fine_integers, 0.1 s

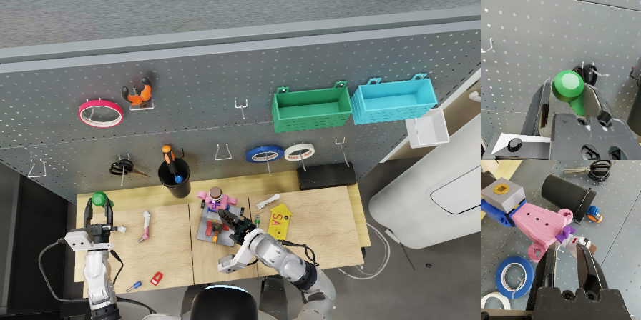R 278 41 338, 58 70 -42, 5 48 87, 21. L 288 367 325, 98 18 7, 18 -98 -3, 37. Camera 75 -10 1257, 36 2 -93, 8 -100 1
27845,4138,33794,4821,22418,12989,2143,28825,36732,32522,-20449,-1560,-21788,3665

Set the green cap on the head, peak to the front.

27859,4135,33804,4812,22429,12977,2196,28500,31134,37696,-19874,2141,-23667,0
